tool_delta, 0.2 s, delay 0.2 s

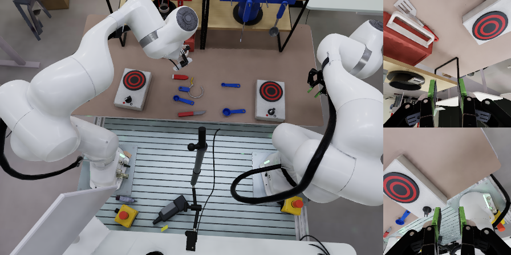R 515 967 535, -13 99 -10, 76 4 -65, 31. L -118 866 700, -32 84 43, -76 5 -65, 36. Camera 1130, 1 93 36, 100 -1 0

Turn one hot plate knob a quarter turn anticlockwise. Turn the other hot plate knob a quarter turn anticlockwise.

R438444551502479516501 L529571543471503450499
